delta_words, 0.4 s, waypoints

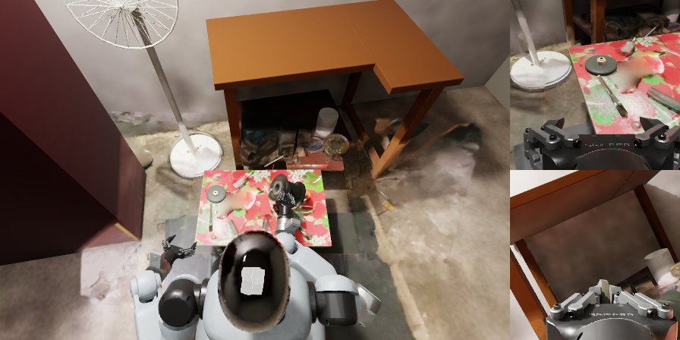R 119 1118 663, 9 -1 100, 89 45 -7, 12. L -331 1172 421, 24 59 77, 96 -1 -29, 102. Camera 1293, -2 83 55, 100 2 0

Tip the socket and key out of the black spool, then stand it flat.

R left 65 down 30 away 6 tipnear 3 tipright 22 close 12
